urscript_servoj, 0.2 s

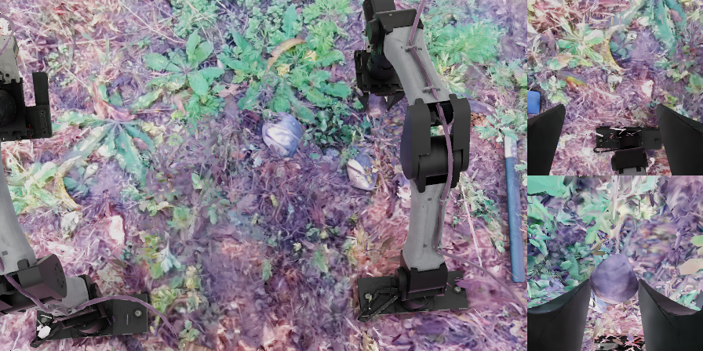R joints 4 123 104 -69 1 6, 386 -282 243, 3 -2 -100, -4 -100 2, 45. L joints 12 85 107 -86 4 10, 271 360 488, 44 2 -90, 2 -100 -1, 87. Camera -184 -3 1472, 33 -3 -94, -8 -100 0
servoj([0.0751, 2.1517, 1.8123, -1.2057, 0.0255, 0.1125]) # right
rq_move(124) # right
servoj([0.2108, 1.4819, 1.8706, -1.5083, 0.0753, 0.1775]) # left
rq_move(0) # left

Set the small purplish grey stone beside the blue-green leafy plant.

servoj([0.1420, 2.4401, 2.2744, -1.3383, 0.0590, 0.2312]) # right
rq_move(255) # right
